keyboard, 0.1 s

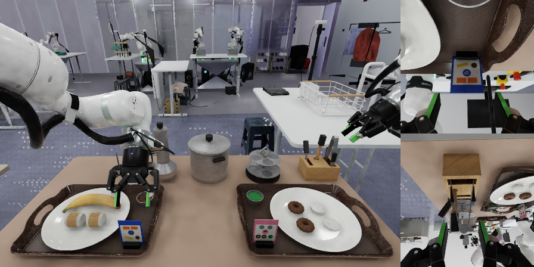R 561 374 740, -68 74 2, -4 -1 -100, 52. L -202 449 465, 0 74 -67, 100 0 0, 84. Camera 555, -1 43 90, 100 2 0

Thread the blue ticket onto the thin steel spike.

L> f4 s5 x1
